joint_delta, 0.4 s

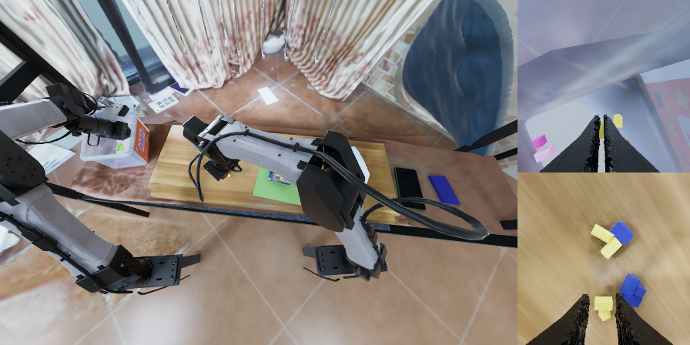R joints 52 134 112 -58 1 6, 302 79 27, 12 13 -99, 71 -70 -1, 25. L joints 22 129 96 -35 16 34, 491 463 14, 43 -13 -89, -27 -96 1, 6. Camera 60 -23 555, 40 -4 -92, -5 -100 2

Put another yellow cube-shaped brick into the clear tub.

R502507501503503501499 L499496496505501497515
